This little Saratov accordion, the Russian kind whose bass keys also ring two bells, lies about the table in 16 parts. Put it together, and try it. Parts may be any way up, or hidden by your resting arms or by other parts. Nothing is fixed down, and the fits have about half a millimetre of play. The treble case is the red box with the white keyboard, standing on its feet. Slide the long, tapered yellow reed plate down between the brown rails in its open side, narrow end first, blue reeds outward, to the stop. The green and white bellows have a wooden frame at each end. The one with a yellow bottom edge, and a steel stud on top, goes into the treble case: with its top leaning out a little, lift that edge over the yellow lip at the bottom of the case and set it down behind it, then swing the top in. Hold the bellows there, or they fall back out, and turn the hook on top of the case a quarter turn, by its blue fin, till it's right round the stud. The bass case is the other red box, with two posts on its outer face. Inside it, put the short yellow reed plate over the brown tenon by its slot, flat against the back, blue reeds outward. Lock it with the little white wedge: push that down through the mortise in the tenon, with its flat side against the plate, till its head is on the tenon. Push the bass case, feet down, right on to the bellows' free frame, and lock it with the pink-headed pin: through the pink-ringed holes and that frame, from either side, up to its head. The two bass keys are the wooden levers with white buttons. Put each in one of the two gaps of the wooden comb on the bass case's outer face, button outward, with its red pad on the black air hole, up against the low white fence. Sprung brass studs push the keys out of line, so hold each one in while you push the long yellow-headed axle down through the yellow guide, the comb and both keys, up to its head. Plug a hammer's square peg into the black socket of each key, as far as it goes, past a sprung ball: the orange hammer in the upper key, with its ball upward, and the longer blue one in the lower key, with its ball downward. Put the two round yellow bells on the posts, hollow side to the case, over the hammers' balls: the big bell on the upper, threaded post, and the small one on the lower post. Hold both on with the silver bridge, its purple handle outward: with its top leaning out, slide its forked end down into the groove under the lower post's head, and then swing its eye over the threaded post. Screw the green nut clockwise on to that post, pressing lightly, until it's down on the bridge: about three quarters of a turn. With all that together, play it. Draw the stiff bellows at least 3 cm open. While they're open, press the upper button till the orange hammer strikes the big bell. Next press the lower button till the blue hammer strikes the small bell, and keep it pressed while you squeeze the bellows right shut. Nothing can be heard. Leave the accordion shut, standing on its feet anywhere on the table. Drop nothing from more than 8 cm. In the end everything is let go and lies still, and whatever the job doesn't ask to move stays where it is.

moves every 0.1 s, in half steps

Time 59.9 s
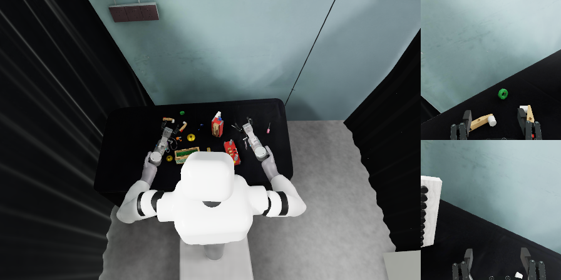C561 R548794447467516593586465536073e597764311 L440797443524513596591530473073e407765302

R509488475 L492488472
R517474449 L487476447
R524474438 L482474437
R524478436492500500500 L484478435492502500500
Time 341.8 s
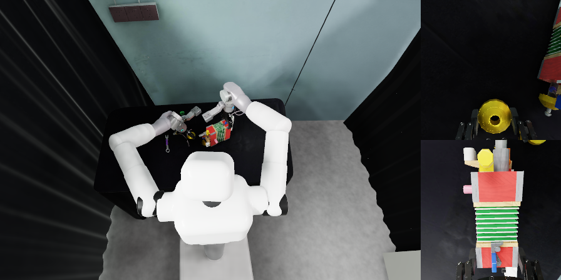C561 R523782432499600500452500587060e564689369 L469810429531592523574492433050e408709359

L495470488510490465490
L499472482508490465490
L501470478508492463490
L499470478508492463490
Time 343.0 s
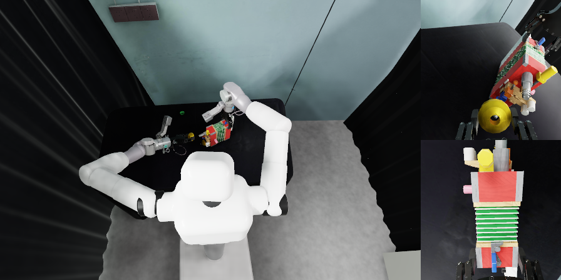C561 R523782432499600500452500587060e564689369 L471792416579539548562449440050e383719330

L504482474508492465490
L505482476508492465490
L507484480508492465490
L507488484508492465490
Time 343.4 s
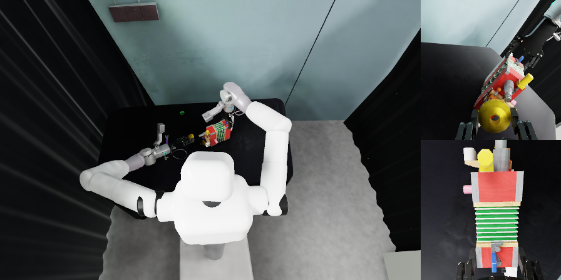C561 R523782432499600500452500587060e564689369 L472787411583515554551439439050e383724326

L511490487508492465490
L513492489508492465490
L518494495508492465490
L520498501508492465490
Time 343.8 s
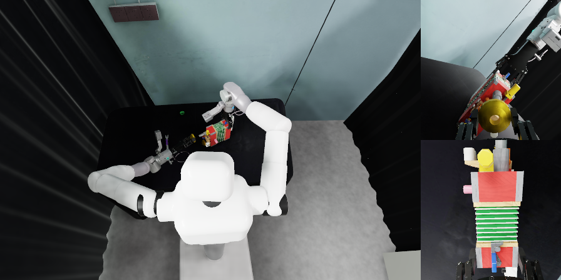C561 R523782432499600500452500587060e564689369 L474785410581493559539432438050e386732327

L522500505505496478490e526550502
L520504507502498492490e516530499
L515498509
L513498509502498496490
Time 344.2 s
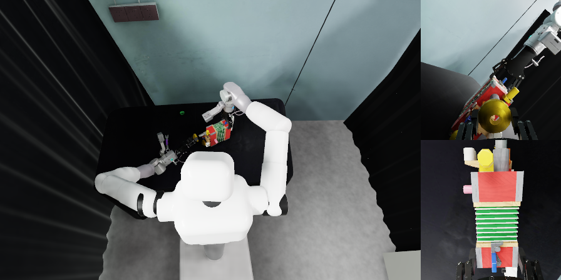C561 R523782432499600500452500587060e564689369 L479785411578483560534430437050e390739328

L513496509
L515498509
L513496509502500496490
L506496506
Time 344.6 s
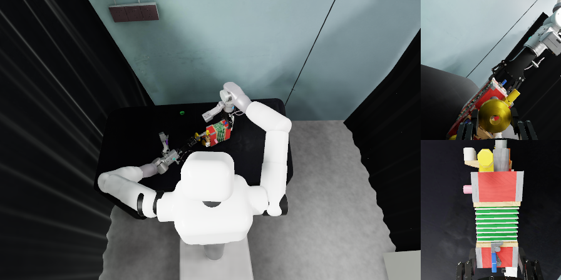C561 R523782432499600500452500587060e564689369 L481785412578481560532429437050e392741330

L502498502
hold
L500496502
L500496502
L500496502
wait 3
L502498500
L504498500500500502490
L508498502
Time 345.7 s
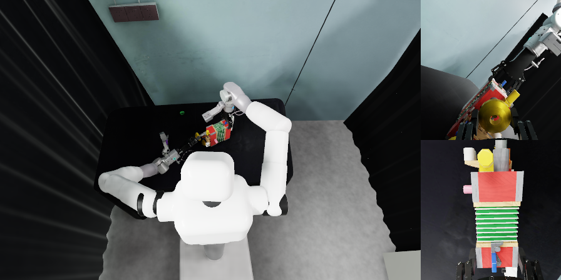C561 R523782432499600500452500587060e564689369 L481785413577481560532430437050e392741330

L508498504
L508500504
L508500504
L506502504
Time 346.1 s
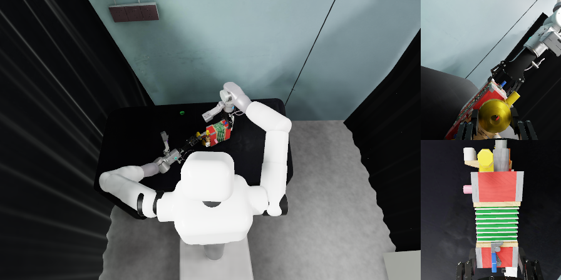C561 R523782432499600500452500587060e564689369 L483784413577481560532430437050e393741330

L506502504
L510500505
L512500507
L508500504
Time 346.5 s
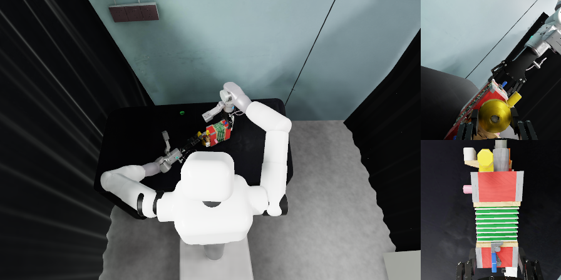C561 R523782432499600500452500587060e564689369 L485785414577481560532430437050e394742331

L508500504
L510500507
L510500505
L510500505
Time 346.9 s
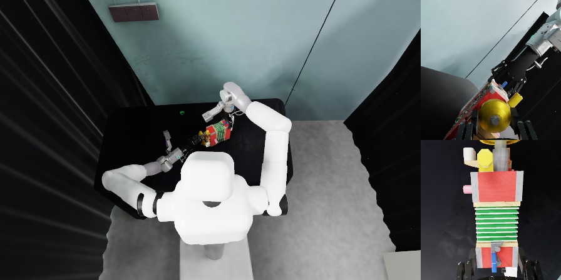C561 R523782432499600500452500587060e564689369 L487785415577481560532430437050e395742332

L510500507
L510500507
L508500506
L508500506
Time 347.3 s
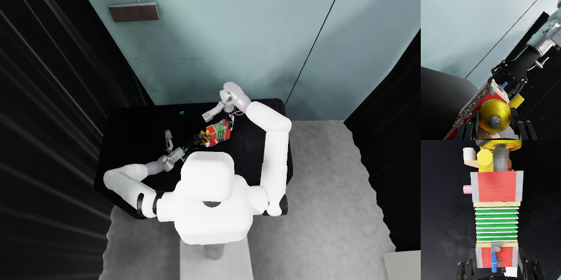C561 R523782432499600500452500587060e564689369 L489785416577481560532430437050e396743333

L508500506
L508500506
L504500504
hold
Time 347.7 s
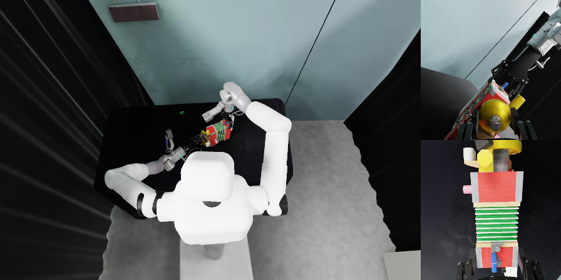C561 R524782432500600500452500587060e564689369 L490785417577481560532430437050e397743334

L500500500
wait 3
L500500500500500500514
L500500500500500500509
L500500500500500500507
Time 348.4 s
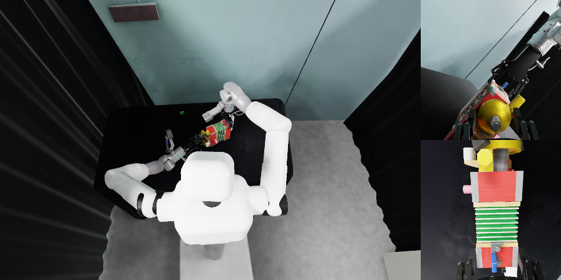C561 R524782432500600500452500587060e564689369 L490785417577481560532430437059e397743334

hold
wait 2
L477506481502502502500
L454512463504504506500
L452518467502502506500
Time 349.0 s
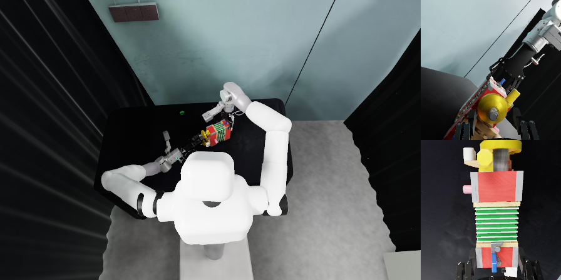C561 R524782432500600500452500587060e564689369 L485785413579481558533432434059e394741332

L471512480509510513468
L481508485517520521468
L476504495520520525480
L476506495520520525500
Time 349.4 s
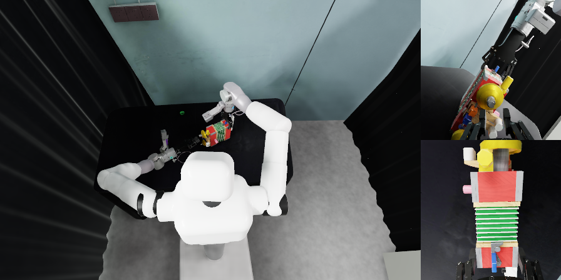C561 R524782432500600500452500587060e564689369 L481787409588487545531445423028e392738332

L474504496522520525500
L472504498522520525500
L472504500522520525500
L470504500520520525500
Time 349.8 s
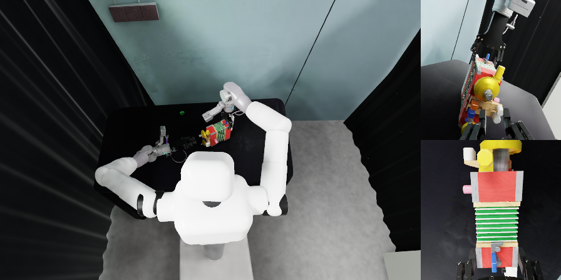C561 R524782432500600500452500587060e564689369 L477788408596498529526463411028e391733335

L470504500520520525500
L468502500522520525500
L468502502522520525500
L468502502522520525500
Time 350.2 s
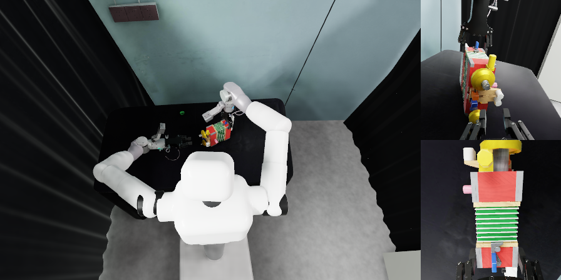C561 R524782432500600500452500587060e564689369 L471789407598512514517482403028e391728338

L470502502522522525500
L470502502522522525500
L470500506522520525500e503484510
L470502504522520525500e503484510
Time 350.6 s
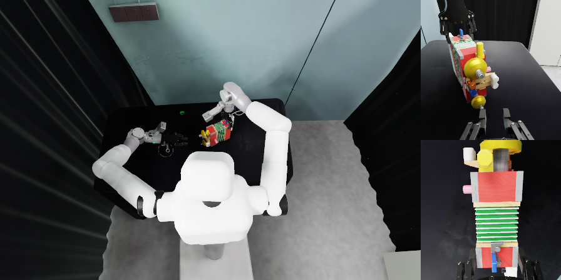C561 R524782432500600500452500587060e564689369 L465790407596529502502499400028e391724341

L468498506521520523500
L468500504521522523500
L470502506519522523500
L470502506520522525500
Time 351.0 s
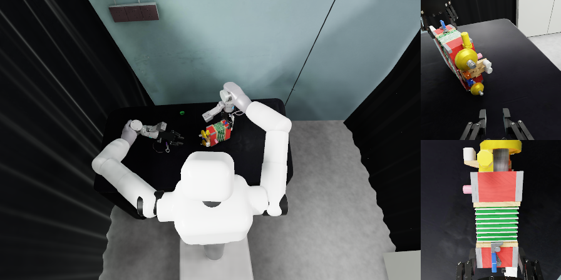C561 R524782432500600500452500587060e564689369 L458791407588546492485513402028e392720343

L468502506522522525500
L468500504522522525500
L470502504522522525500
L472500506521522523500
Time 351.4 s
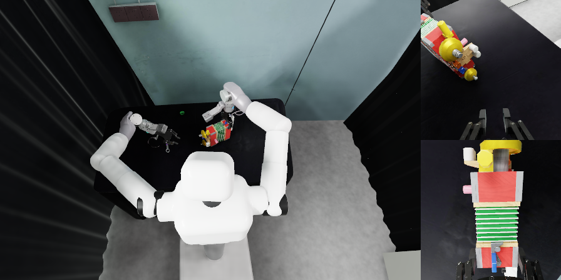C561 R524782432500600500452500587060e564689369 L452791408578561488468522408028e392715345

L472502504519522523500e505460512
L474504504519522523500e505458512
L472506504520522525500
L474504504521522523500
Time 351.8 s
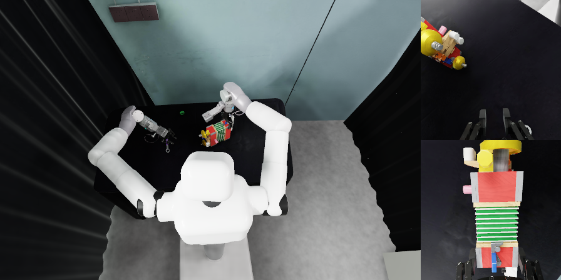C561 R524782432500600500452500587060e564689369 L446793409564576487450528418028e393708347

L476504503521522523500
L474504504519522523500
L476504503520522525500
L478506503520522525500
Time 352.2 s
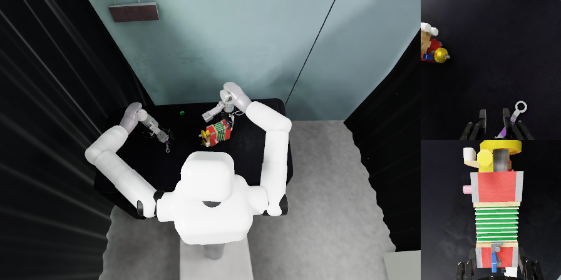C561 R524782432500600500452500587060e564689369 L440794411544589491430528435028e392703346

L480506501519522523500
L480508501519520523500
L482508501519520523500
L484508501519522523500
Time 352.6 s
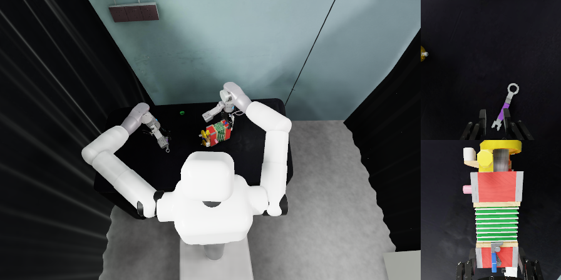C561 R524782432500600500452500587060e564689369 L436796412527596500416523451028e391700344

L486510501519522523500
L488510501519522523500
L490512499519522523500
L490514499519522523500
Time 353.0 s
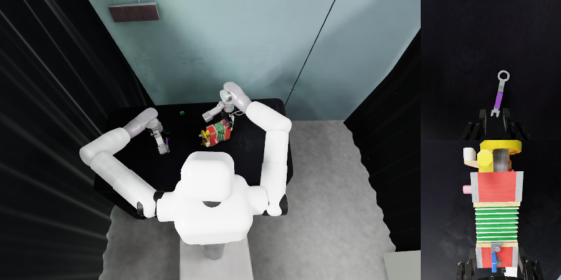C561 R524782432500600500452500587060e564689369 L433798414510599512406513469028e390699343

L494516498519522523500
L496516498517520523500
L498518496511514513500
L500520496504508506500
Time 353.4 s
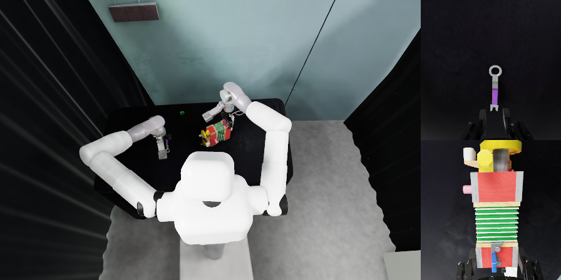C561 R524782432500600500452500587060e564689369 L432801415499597523402504481028e389699342

L498522496502504504500
L500520496502502504500
L500520496502504504500
L500520496500504504500
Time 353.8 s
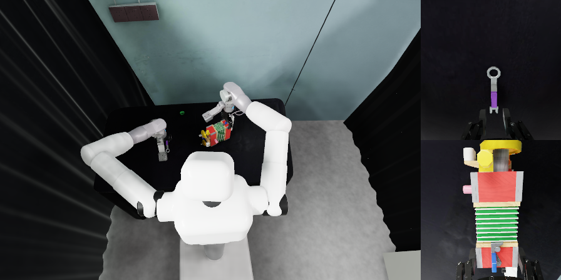C561 R524782432500600500452500587060e564689369 L432803415497597526401502484028e390700343

L500518494500502504500
L500510496
L500506494
L500504496
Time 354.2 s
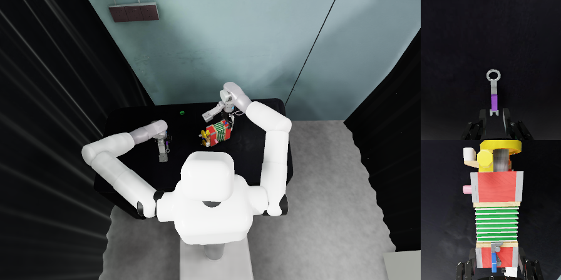C561 R524782432500600500452500587060e564689369 L432805415496596526401500485028e390701344

L498504496
L498504496
L498502498
L500502498
hold
L500518502
L500530504
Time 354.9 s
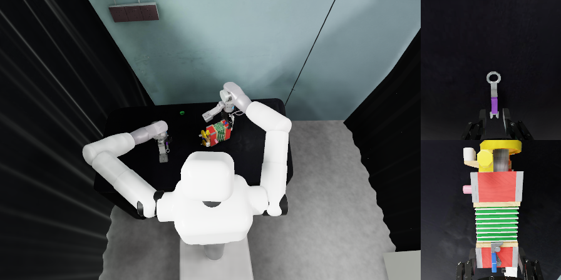C561 R524782432500600500452500587060e564689369 L432808415496597526401500485028e391702344

L498530502
L498524504
L498520506
L498518504
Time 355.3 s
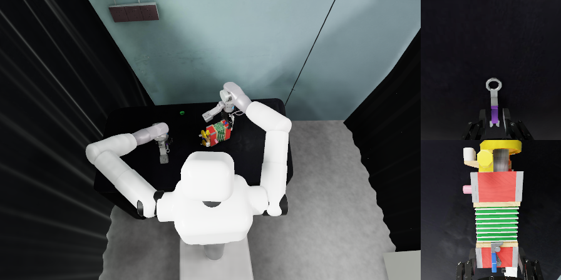C561 R524782432500600500452500587060e564689369 L431812415496597526401500485028e392704346

L498512504
L500512504
L500512504
L498514504
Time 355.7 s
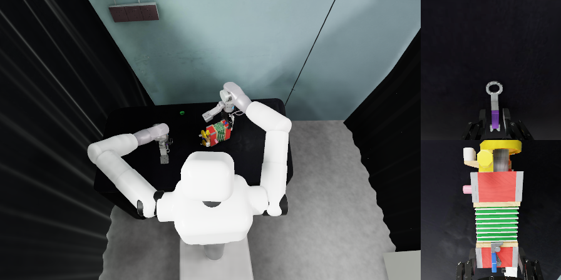C561 R524782432500600500452500587060e564689369 L431815416496597526401500485028e393705347

L498514504
L498508504500500500472
L500502502500500500472
L500500502500500500485
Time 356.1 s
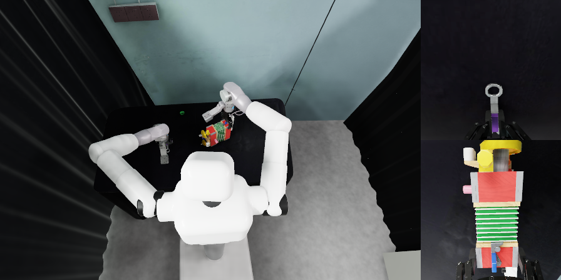C561 R524782432500600500452500587060e564689369 L431816416496597525401500485011e393705347

L500500500500500500490
L500500500500500500490
L500500500500500500490
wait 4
L500474500498496494490
L502450500493492488490
L502450506491484479490
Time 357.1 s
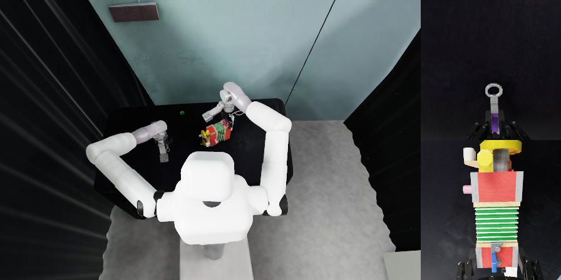C561 R524782432500600500452500587060e564689369 L432811415501598521402506480011e392704346

L506464506490480473490
L504472504488478473490
L508472504488478473490
L510472503488478473490
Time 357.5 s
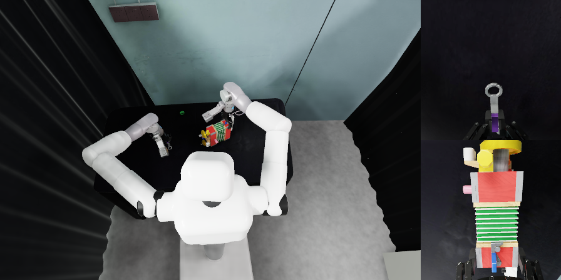C561 R524782432500600500452500587060e564689369 L435806415519597513409522464011e390703343

L514474501486478473490
L516474499486478473490
L518476497486478473490
L518476497486478473490
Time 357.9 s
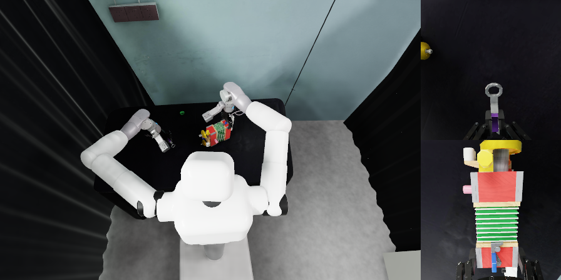C561 R524782432500600500452500587060e564689369 L440801414537593507422535448011e389704342

L520478495486478473490
L524478495488478473490
L526478494486478473490
L528478494486478473490
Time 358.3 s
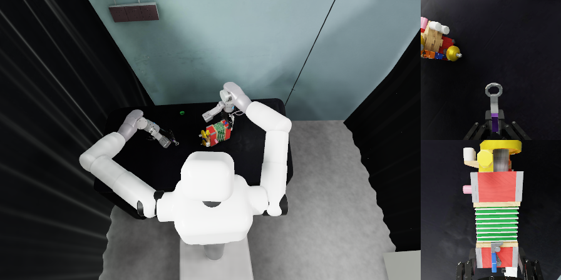C561 R524782432499600500452500587060e564689369 L446796412555583505440543432011e387706340

L526480494486478473490e489520485
L528482492486478473490e489522483
L530484492486478471490
L532484492486478471490
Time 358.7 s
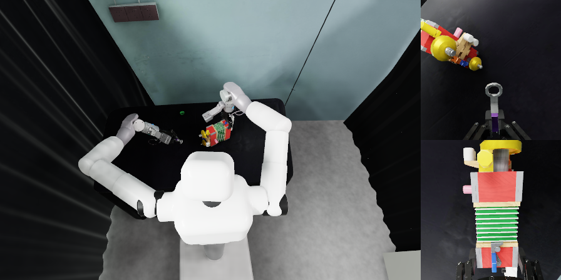C561 R524782432499600500452500587060e564689369 L451792411568573507459546421011e386709337

L532484492486478473490
L534486492486478473490
L534486494486478471490
L532488492484480471490
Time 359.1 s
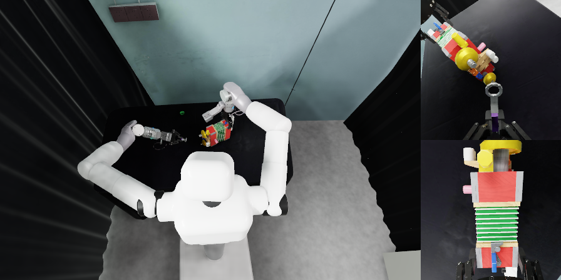C561 R524782432499600500452500587060e564689369 L460789409582556513485543411011e384712334

L532490492484480473490
L532492494486478473490
L532494494486478473490
L530498494484480471490
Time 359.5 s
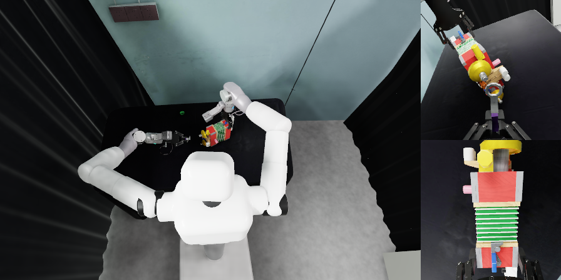C561 R524782432499600500452500587060e564689369 L466787409589540521507534406011e384716332

L530496496484480471490
L528500496486480473490
L530500496486480473490
L526504498484480471490
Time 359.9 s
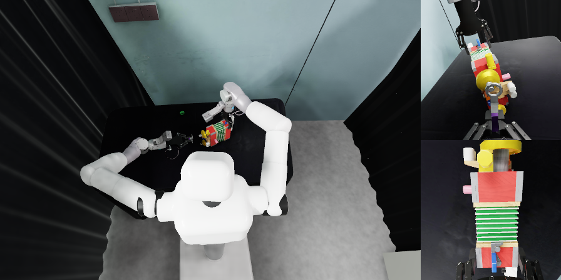C561 R524782432499600500452500587060e564689369 L471786409591526531526522406011e384720331

L528504498486480471490
L524510501486478471490
L522510501484480471490
L520514501489488483490
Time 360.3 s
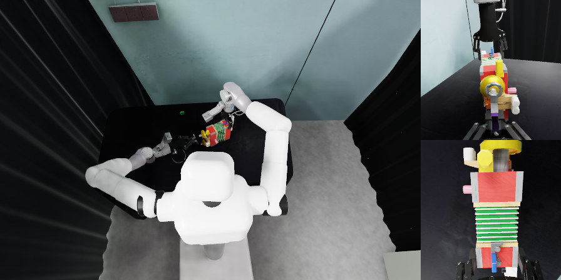C561 R524782432499600500452500587060e564689369 L476788409589510544544503410011e386726331

L516514505498496494490e510526501
L512510507500498496490e508520502
L510510507
L510508505500498498490
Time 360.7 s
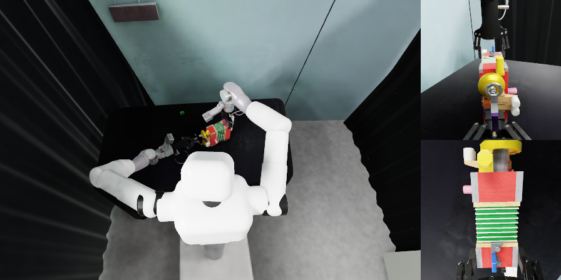C561 R524782432499600500452500587060e564689369 L479790410589508545545501411011e388730332

L508506508500498496490
L508508506
L506504504
L502500504
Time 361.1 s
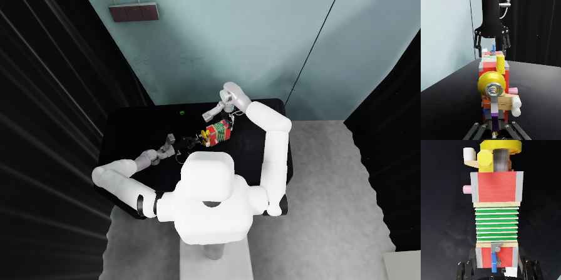C561 R524782432499600500452500587060e564689369 L480792411589507546546500411011e389732333

L500498504
L500496502
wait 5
L502502502498498500490
L504504504
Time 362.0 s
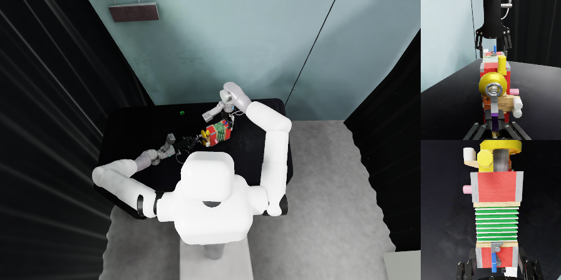C561 R524782432499600500452500587060e564689369 L480792411588507546546500411011e389732333

L504506504498498498490
L506506504
L504510500
L502510500
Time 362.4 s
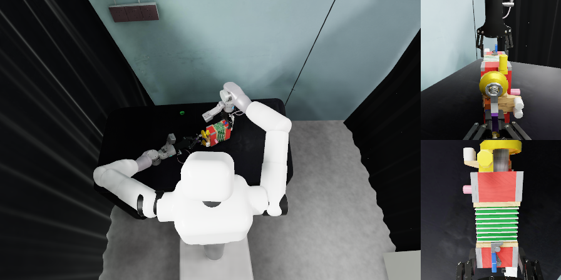C561 R524782432499600500452500587060e564689369 L481793412588506547547499412011e390733334

L502512500
L504512500
L504514500
L504516500498500502490
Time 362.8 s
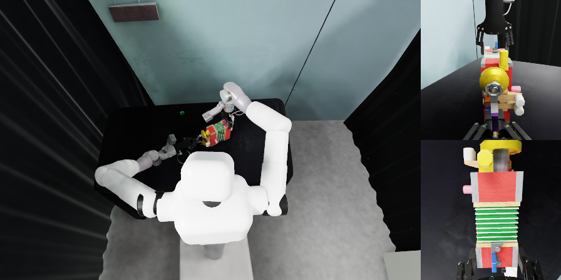C561 R524782432499600500452500587060e564689369 L481795412588506547547499412011e391734334

L502512500
L502506498
L502504498
L502504498
L502504498
L500504498
